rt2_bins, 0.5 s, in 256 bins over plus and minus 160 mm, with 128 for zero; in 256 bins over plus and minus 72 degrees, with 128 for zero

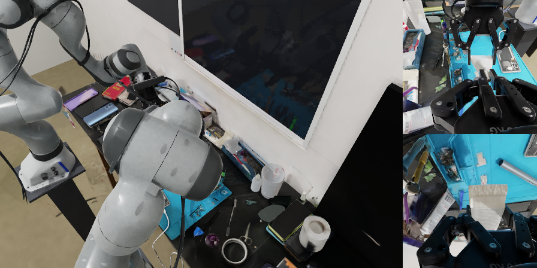R 380 15 122, 11 53 -84, -97 22 1, 55. L 394 83 168, -17 -79 -59, -98 21 -1, 13. Camera -3 -650 1057, 42 50 -76, 77 -64 0

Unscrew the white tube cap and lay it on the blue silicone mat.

0 122 112 120 122 129 127 209 106 153 120 128 128 128 255
